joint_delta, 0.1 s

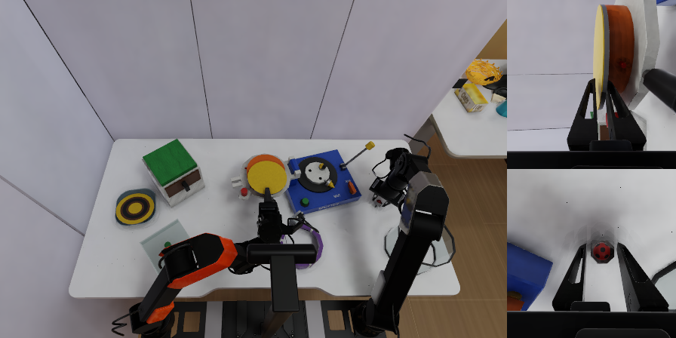R joints -14 121 -96 59 1 25, 359 -419 20, 2 -2 -100, -63 -77 0, 32. L joints -68 117 -54 -66 65 89, 326 -12 162, 100 0 -8, -8 -3 -100, 10. Camera -81 49 943, 53 -2 -85, -1 -100 2

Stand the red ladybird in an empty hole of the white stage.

R500500500500500500499 L499506505502502504514
